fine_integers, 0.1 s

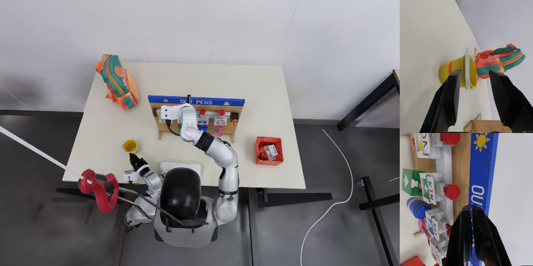R 387 34 328, 69 18 -71, 71 2 70, 0. L 254 289 82, 68 72 -17, 35 -11 93, 31. Camera -107 -45 1069, 46 1 -89, 4 -100 1
38684,3369,32828,17277,19020,8956,0,25355,28882,8243,11489,18902,18260,3125

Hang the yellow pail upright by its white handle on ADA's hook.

38668,3373,32824,17293,19006,8960,0,24952,28865,7342,11503,19138,18002,3066
